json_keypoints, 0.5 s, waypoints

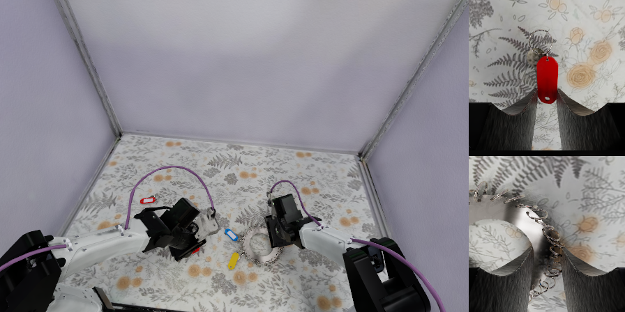R 292 -174 17, 43 15 -89, 32 -95 -1, 33. L 208 116 52, 23 -35 -91, -84 -54 -1, 22. Camera -87 -32 847, 67 4 -74, 9 -100 3
{"right": {"points": [239.9, -192.3, 124.1, 283.4, -149.0, 17.6, 300.1, -199.0, 17.1]}, "left": {"points": [179.9, 157.8, 160.6, 190.3, 104.7, 51.5, 225.4, 127.4, 51.8]}}

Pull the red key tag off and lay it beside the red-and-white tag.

{"right": {"points": [240.7, -191.4, 122.3, 288.6, -163.6, 15.3, 294.9, -182.6, 15.1]}, "left": {"points": [222.6, 237.7, 172.1, 235.2, 182.4, 65.9, 253.4, 190.8, 65.6]}}
